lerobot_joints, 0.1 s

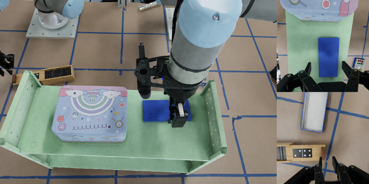R joints 57 -93 131 -129 -90 -46, 398 -470 89, 0 1 -100, 21 -98 0, 30. L joints -98 -117 -57 -96 91 79, 662 144 324, -1 0 -100, -100 -4 1, 81. Camera 889 38 807, -49 5 -87, 1 100 5
{"right_j1.pos": 57.1, "right_j2.pos": -92.5, "right_j3.pos": 131.3, "right_j4.pos": -129.0, "right_j5.pos": -90.2, "right_j6.pos": -45.6, "right_grip.pos": 34, "left_j1.pos": -98.4, "left_j2.pos": -117.3, "left_j3.pos": -57.3, "left_j4.pos": -95.8, "left_j5.pos": 90.8, "left_j6.pos": 78.8, "left_grip.pos": 92}

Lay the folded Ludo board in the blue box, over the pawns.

{"right_j1.pos": 57.1, "right_j2.pos": -92.5, "right_j3.pos": 131.3, "right_j4.pos": -129.0, "right_j5.pos": -90.2, "right_j6.pos": -45.6, "right_grip.pos": 34, "left_j1.pos": -98.5, "left_j2.pos": -116.0, "left_j3.pos": -62.3, "left_j4.pos": -92.1, "left_j5.pos": 90.8, "left_j6.pos": 79.0, "left_grip.pos": 92}
